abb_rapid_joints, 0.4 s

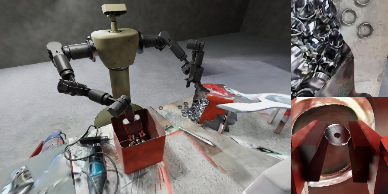R joints -26 97 46 -35 46 87 -143, 508 -87 51, -2 18 -98, 15 97 18, 18. L joints -135 -66 121 -112 -58 135 34, 390 430 203, -6 3 -100, -100 -4 6, 78. Camera 1097 -350 821, -73 39 -56, 47 88 0
T_ROB_R: MoveAbsJ [-26.4,96.5,45.7,-35.0,45.9,87.4,-142.6], vmax, fine, tool0;
T_ROB_R: g_MoveTo 18.4;
T_ROB_L: MoveAbsJ [-134.5,-65.7,121.3,-112.4,-57.6,134.9,33.5], vmax, fine, tool0;
T_ROB_L: g_MoveTo 77.6;

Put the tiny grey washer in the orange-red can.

T_ROB_R: MoveAbsJ [-26.3,97.3,45.8,-32.9,45.4,86.5,-143.6], vmax, fine, tool0;
T_ROB_R: g_MoveTo 16.4;
